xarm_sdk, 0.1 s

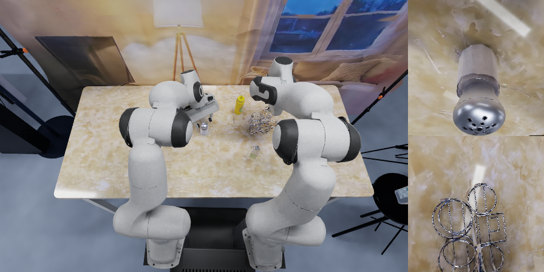R 583 -264 196, -9 -1 -100, -98 -19 9, 37. L 526 58 111, -46 -28 -84, 53 -85 0, 63. Camera -100 46 1180, 45 1 -89, 2 -100 0
right.set_servo_cartesian([583.3, -263.9, 195.6, 174.8, 0.2, -79.1])
right.set_gripper_position(403)
left.set_servo_cartesian([525.5, 58.0, 110.5, -179.8, 33.0, 31.9])
left.set_gripper_position(687)

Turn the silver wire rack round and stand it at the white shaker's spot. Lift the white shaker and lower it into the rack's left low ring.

right.set_servo_cartesian([583.3, -264.1, 185.3, 175.0, 0.1, -79.1])
right.set_gripper_position(406)
left.set_servo_cartesian([528.2, 57.0, 87.9, -179.9, 32.8, 31.7])
